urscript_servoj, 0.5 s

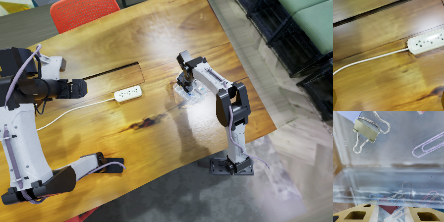R joints 26 133 105 -57 -4 72, 413 -90 18, 6 11 -99, -71 -69 -12, 22. L joints 14 77 98 -85 7 12, 270 356 312, 47 -1 -88, 1 -100 1, 94. Camera 14 -1 855, 30 1 -95, 1 -100 0
servoj([0.4583, 2.3132, 1.8315, -0.9935, -0.0667, 1.2632]) # right
rq_move(195) # right
servoj([0.2360, 1.3375, 1.7118, -1.4786, 0.1241, 0.2028]) # left
rq_move(0) # left

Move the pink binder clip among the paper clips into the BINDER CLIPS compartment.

servoj([0.4611, 2.3402, 1.8361, -0.9901, -0.0696, 1.2661]) # right
rq_move(225) # right
